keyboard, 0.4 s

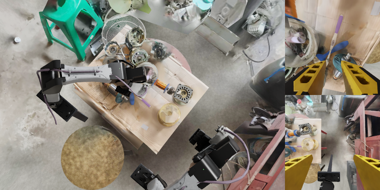R 260 1010 27, 28 89 36, 78 1 -63, 94. L -58 1212 286, 14 99 -4, -41 2 -91, 34. Camera 1304, 0 98 21, 100 0 0

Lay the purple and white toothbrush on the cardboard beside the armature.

L> d11 f10 s16 e7 x1
